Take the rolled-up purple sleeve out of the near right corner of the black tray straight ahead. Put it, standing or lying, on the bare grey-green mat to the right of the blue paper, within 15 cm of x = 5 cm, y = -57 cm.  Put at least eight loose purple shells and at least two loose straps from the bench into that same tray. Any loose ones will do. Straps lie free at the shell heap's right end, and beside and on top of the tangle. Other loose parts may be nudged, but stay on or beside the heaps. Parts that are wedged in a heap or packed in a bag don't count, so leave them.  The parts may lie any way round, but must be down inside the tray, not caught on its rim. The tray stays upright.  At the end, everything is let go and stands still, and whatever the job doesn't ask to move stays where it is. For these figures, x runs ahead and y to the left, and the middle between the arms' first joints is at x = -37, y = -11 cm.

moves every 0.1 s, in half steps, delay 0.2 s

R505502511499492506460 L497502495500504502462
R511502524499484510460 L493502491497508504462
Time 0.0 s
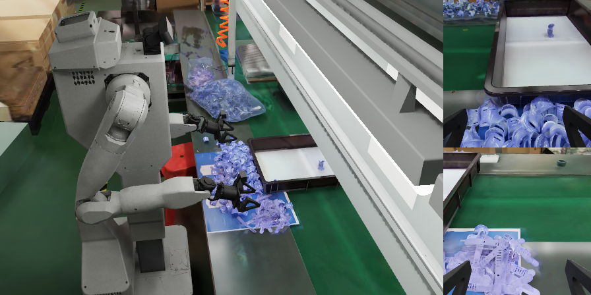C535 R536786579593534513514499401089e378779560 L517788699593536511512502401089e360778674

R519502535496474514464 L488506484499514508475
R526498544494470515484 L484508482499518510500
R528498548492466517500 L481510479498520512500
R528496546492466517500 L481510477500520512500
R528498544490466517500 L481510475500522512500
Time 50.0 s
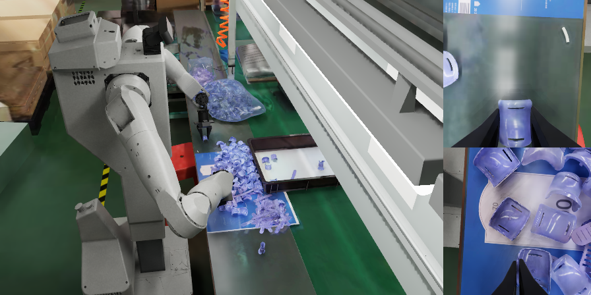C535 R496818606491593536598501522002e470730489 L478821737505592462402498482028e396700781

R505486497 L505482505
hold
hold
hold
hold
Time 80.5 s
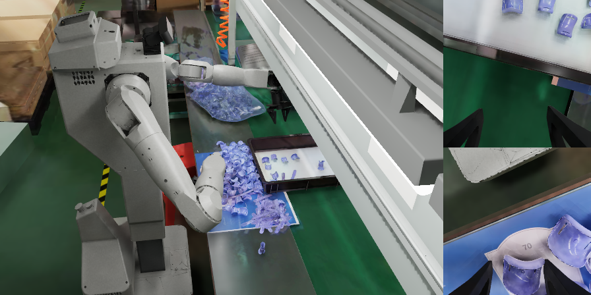C535 R490825615493600501527501596048e480745509 L576793734515593465408500460059e460735751

R499506504500500500466e490514503
R495506507502500500478
R497506508502500500479
R499504508502500500479
R499480508
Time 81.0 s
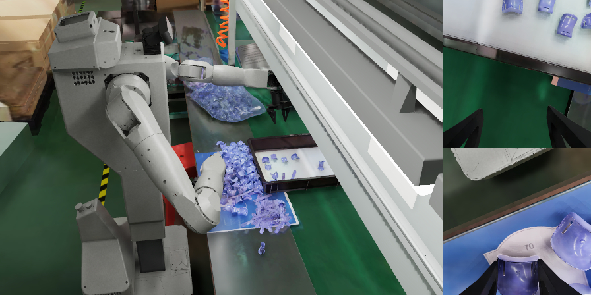C535 R491826614493600500527502596037e479746510 L576793734515593465408500460059e460735751

R499456508
R497438506
R506432503
R508460499
R504486499
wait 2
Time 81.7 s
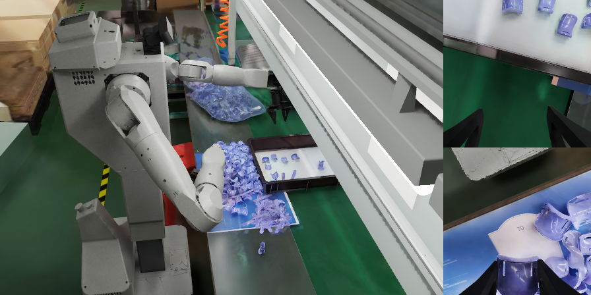C535 R491814616494600502526500597037e481744509 L576793734515593465408500460059e460735751

hold
R516494512501510504490
R533488525503520508490
R555480538505526509490
R560474547507526509490
R545480539505520507490
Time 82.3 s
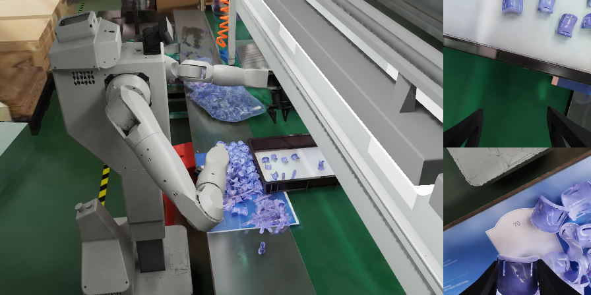C535 R494813617489599503535502594037e482744510 L576793734515593465408500460059e460735751

R545480537505520507490
R551478539507526511490
R545482537505522509490
R547482537505522507490
R549480541509524509490e520500529
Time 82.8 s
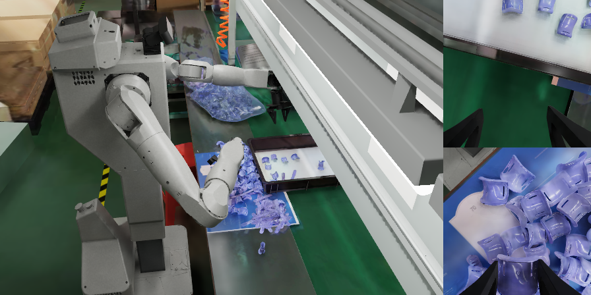C535 R506808627482598510554501584037e486746517 L576793734515593465408500460059e460735751

R543480538509520507490e519500525
R551480537507522505490
R557474542507526505490
R545480539507522505490
R545484541507520505490
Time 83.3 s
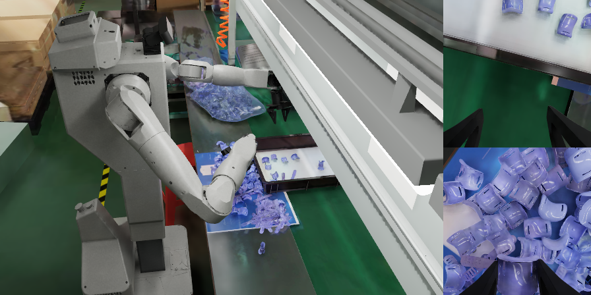C535 R517804635478596520570501571037e490747523 L576793734515593465408500460059e460735751

R552486544507524505490
R555486542506524503490
R550488545506522503490
R554492546504524503490
R548494543504522501490
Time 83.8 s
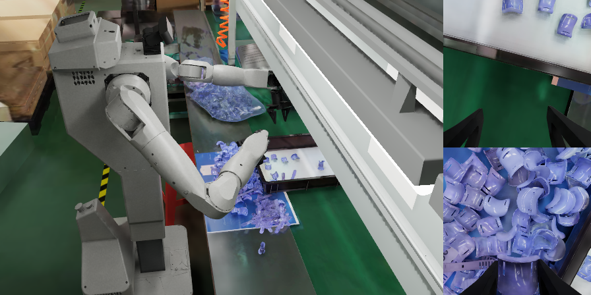C535 R530800644480594529583500555037e493749531 L576793734515593465408500460059e460735751

R552494546502522500490
R554494546502524500490
R549496541502520498490
R547492543502518498490
R552494546500522500490
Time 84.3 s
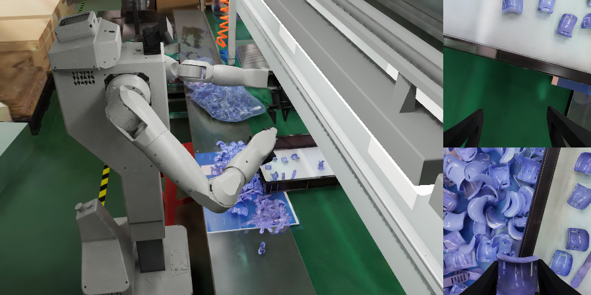C535 R543800653486593534593501537037e495751541 L576793734515593465408500460059e460735751

R547494539500518500490
R545490543502518498490
R552492546502522500490e504510561
R542498530500516500490e501510549
R533504537500514500490
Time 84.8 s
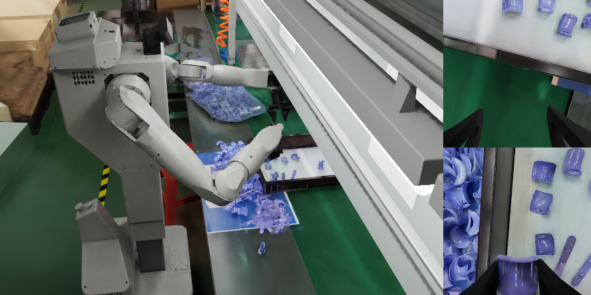C535 R554800661491593536598501521037e498752552 L576793734515593465408500460059e460735751

R534510543502518500490
R549528539500526500490
R543536542502524500490
R524554534502518502490
R507564521500514502490
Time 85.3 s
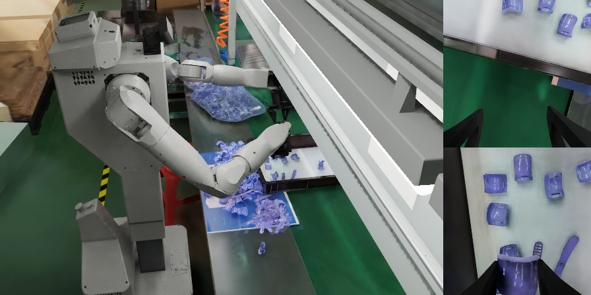C535 R567802669500593537600499502037e498754564 L576793734515593465408500460059e460735751

R502558512500510502490
R499534508500506502490
R501524504e481518522
R503520506502504498490e481518520
R501524510
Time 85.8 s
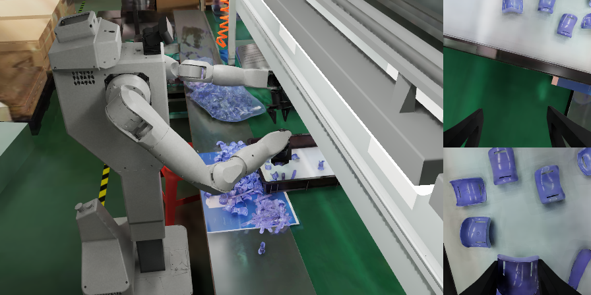C535 R569815672502593536600501492037e494759573 L576793734515593465408500460059e460735751

R488526510502502502490
R491524505
R497518504
R499514504500502500490
R501514504
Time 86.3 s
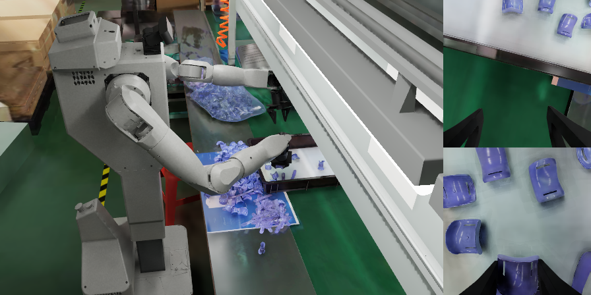C535 R570819672504593537599500489037e491761576 L576793734515593465408500460059e460735751

R499514506
R499508506e488510514
R499500504e488508510
R495500505
R495500505
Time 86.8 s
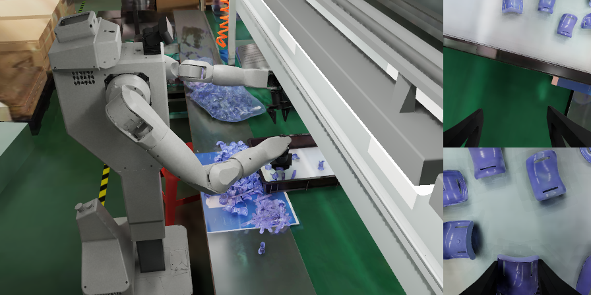C535 R571822672505593536599500488037e490762578 L576793734515593465408500460059e460735751

R497500504
R499498506
R497498506
hold
hold
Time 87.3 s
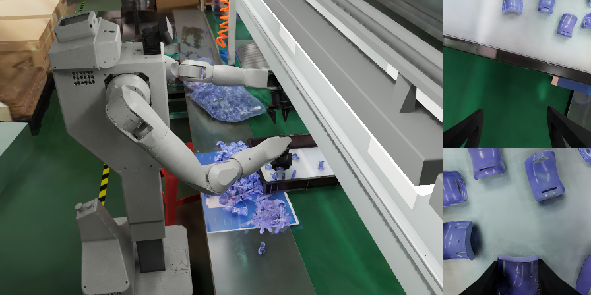C535 R571822672505593537599500488037e489762578 L576793734515593465408500460059e460735751

hold
R500500498500502500514
R500500500500502500514
R500502500500500500513
hold
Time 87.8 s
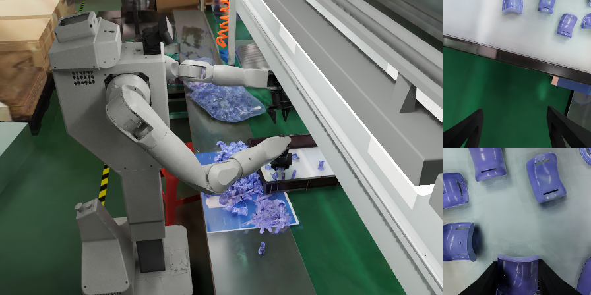C535 R570822673505593537599500488042e489762579 L576793734515593465408500460059e460735751

hold
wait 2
R500474500
R500448500
R498428498
R503420490
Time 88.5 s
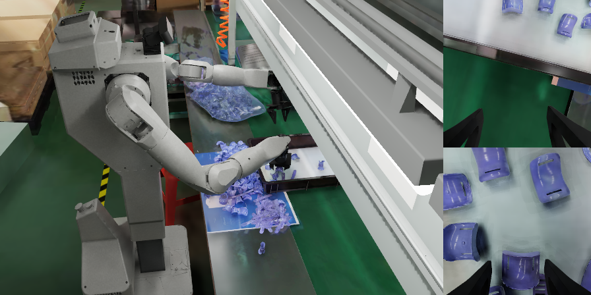C535 R570822673504593537599501487049e489763578 L576793734515593465408500460059e460735751

R499426482
R495434477
R487442474498500498510e498502471
R484444473498500498510e465530503
R481452477500502500506
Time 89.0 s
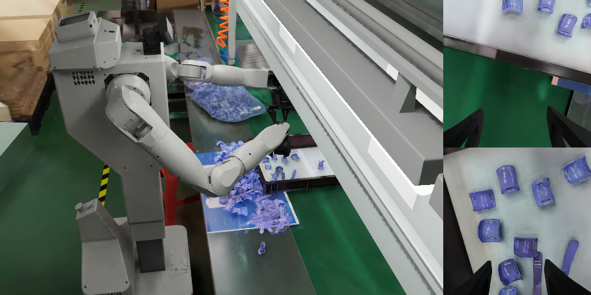C535 R567802672504593537599501488051e492760572 L576793734515593465408500460059e460735751

R467470487
R465492503
R483500504
hold
R504498499
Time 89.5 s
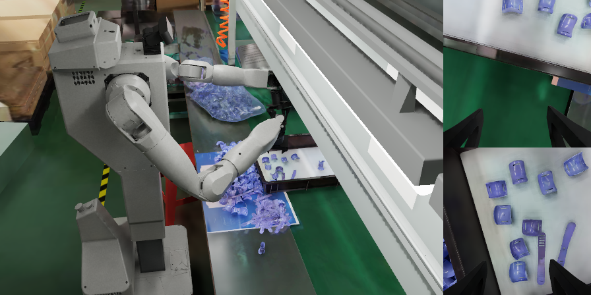C535 R563793667503593537599501488058e485766573 L576793734515593465408500460059e460735751

R504500499
R503500496
hold
hold
hold
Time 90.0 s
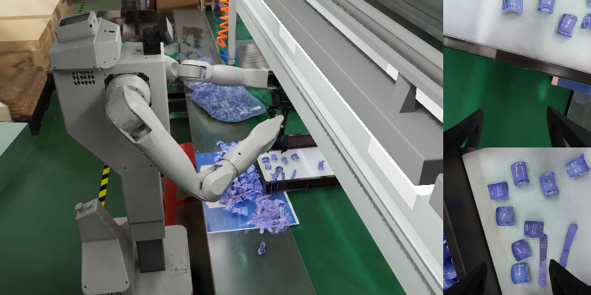C535 R562793668503593537599501488058e485766574 L576793734515593465408500460059e460735751

hold
hold
hold
hold
hold
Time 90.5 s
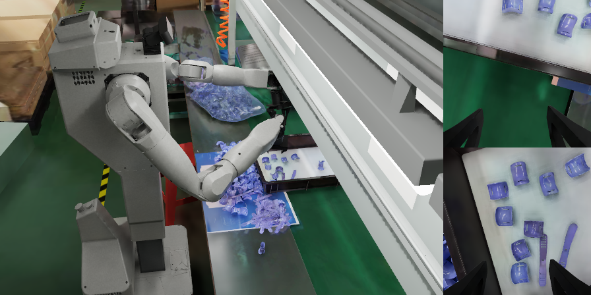C535 R562793668503593537599501488058e485766574 L576793734515593465408500460059e460735751

hold
hold
hold
hold
